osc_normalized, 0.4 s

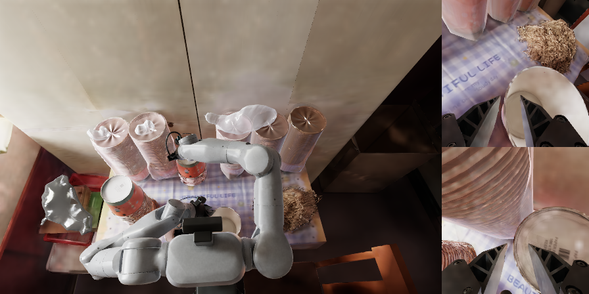R 497 144 276, 36 36 -86, 49 -86 -15, 26. L 241 -13 167, 26 -61 -75, -70 -65 29, 25. Camera -92 -45 1283, 53 -2 -85, -6 -100 -1

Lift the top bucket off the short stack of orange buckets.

[-0.023, -0.006, -0.092, 0.000, 0.000, 0.000, 0.37, 0.001, -0.003, 0.002, -0.005, 0.002, 0.001, 0.38]
